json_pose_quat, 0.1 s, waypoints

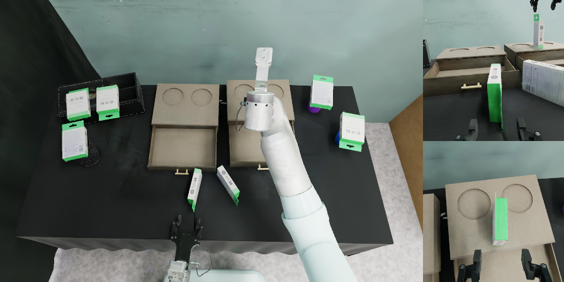R 644 -103 200, 63 -12 -76, -11 -99 7, 50. L 299 99 35, 100 -8 -1, -8 -100 0, 51. Camera 150 4 916, 44 4 -90, 5 -100 -2
{"right": {"position": [0.644, -0.103, 0.200], "rotation": [0.051, 0.938, -0.041, 0.341], "gripper": 0.050}, "left": {"position": [0.299, 0.099, 0.035], "rotation": [0.029, 0.712, -0.029, 0.701], "gripper": 0.051}}

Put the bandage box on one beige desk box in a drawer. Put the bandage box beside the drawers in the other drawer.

{"right": {"position": [0.663, -0.108, 0.178], "rotation": [0.052, 0.938, -0.041, 0.341]}, "left": {"position": [0.329, 0.097, 0.035], "rotation": [0.032, 0.712, -0.036, 0.701], "gripper": 0.050}}
